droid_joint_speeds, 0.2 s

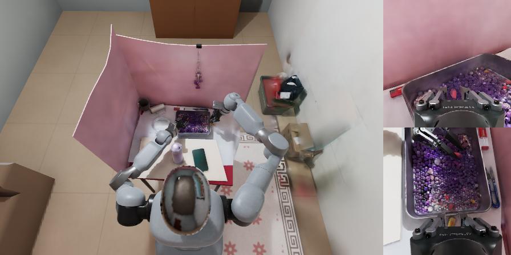R joints 10 57 -55 64 17 -26 -66, 620 -137 72, 11 35 -93, 99 -7 9, 25. L joints 43 -63 10 -85 -34 25 -1, 661 25 36, 77 -48 -42, -55 -84 -4, 27. Camera -84 -18 1294, 47 1 -88, 2 -100 0

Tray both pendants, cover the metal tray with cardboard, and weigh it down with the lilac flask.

[0.02, -0.04, 0.00, -0.04, 0.06, -0.25, -0.05, 0.68, 0.00, -0.02, 0.00, 0.00, 0.00, 0.02, -0.04, 0.67]
